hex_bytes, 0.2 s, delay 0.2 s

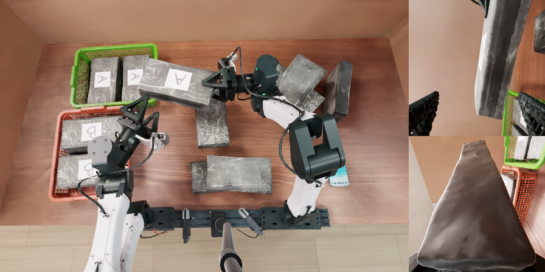R -9 659 369, -99 0 -11, 0 100 -1, 48. L -167 626 287, 47 3 88, 11 99 -9, 88. Camera 913, -2 95 31, 100 2 0

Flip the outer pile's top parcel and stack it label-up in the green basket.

800800800800800800F377C18438E281E81E85D004
